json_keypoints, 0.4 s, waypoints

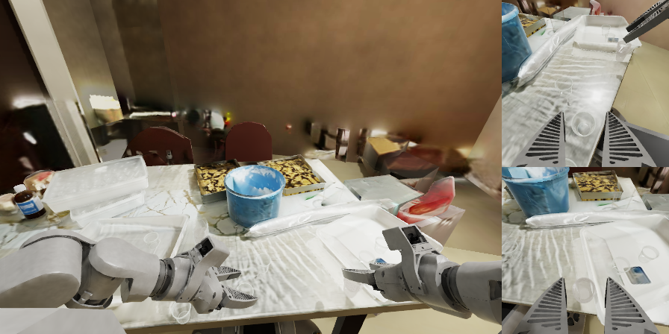R 101 -262 105, 65 12 -75, 19 -98 1, 72. L 82 41 72, 37 -60 -71, -85 -53 0, 72. Base. Camera -242 25 586, 89 -1 -46, -1 -100 0
{"right": {"points": [23.7, -276.3, 195.4, 92.5, -216.7, 104.7, 110.3, -307.0, 105.5]}, "left": {"points": [37.2, 112.6, 157.8, 42.5, 16.6, 72.4, 121.0, 65.6, 72.3]}, "base": [0.0, 0.0, 0.000]}

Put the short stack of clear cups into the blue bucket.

{"right": {"points": [24.0, -274.8, 172.6, 92.6, -214.0, 82.0, 110.6, -306.1, 82.6]}, "left": {"points": [40.4, 108.4, 128.1, 47.5, 13.5, 42.8, 122.1, 60.4, 42.3]}}
